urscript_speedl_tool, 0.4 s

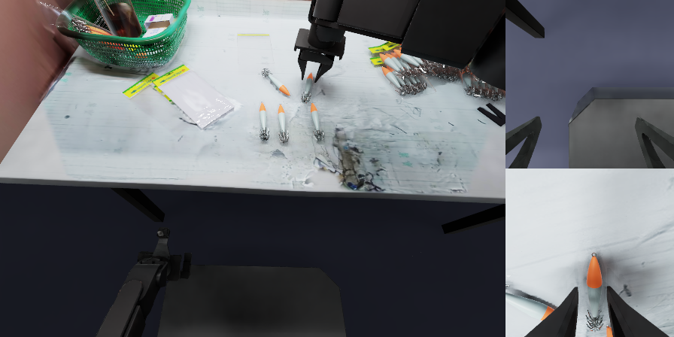R 150 373 467, 0 100 2, 97 1 -26, 29. L -231 746 88, 1 94 35, 100 -1 -3, 99. Base. Camera 400, 2 88 48, 100 -2 0

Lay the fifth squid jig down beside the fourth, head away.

speedl(in_tool([-0.009, 0.003, 0.020, -0.01, -0.03, 0.00]), a=5) # right
rq_move(178) # right
speedl(in_tool([0.000, 0.000, 0.000, 0.00, 0.00, 0.00]), a=5) # left
rq_move(1) # left
set_base([0.000, 0.000, 0.000])
